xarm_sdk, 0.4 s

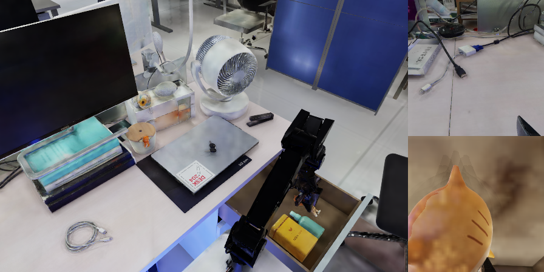R -8 -710 59, -39 2 -92, 2 -100 -4, 24. L 241 283 339, 98 -9 -19, -9 -100 -1, 87. Camera -155 -34 921, 55 -51 -67, -68 -73 0
right.set_servo_cartesian([-7.7, -710.2, 58.9, -177.8, 23.0, 2.2])
right.set_gripper_position(237)
left.set_servo_cartesian([241.1, 283.4, 339.0, -177.3, -79.1, -7.9])
left.set_gripper_position(850)

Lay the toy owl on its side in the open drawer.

right.set_servo_cartesian([-6.4, -712.3, 42.4, -178.3, 22.9, 2.0])
right.set_gripper_position(0)
left.set_servo_cartesian([241.1, 283.5, 339.0, -177.3, -79.1, -7.9])
